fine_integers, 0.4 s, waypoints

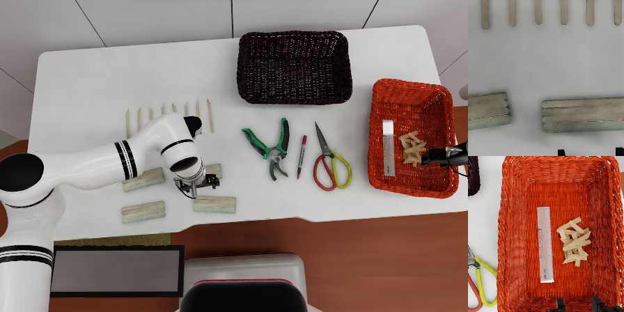R 313 -446 160, 9 -1 -100, -15 -99 0, 35. L 309 90 40, -1 0 -100, 9 -100 0, 61. Camera 146 -5 853, 28 1 -96, -5 -100 -2
31345,-44641,15970,31250,-2337,1414,3463,30908,8964,4015,-31353,-1462,97,6072

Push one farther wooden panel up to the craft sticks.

31361,-44639,15953,31249,-2333,1421,3404,31139,8775,1533,-31411,-1480,53,6200
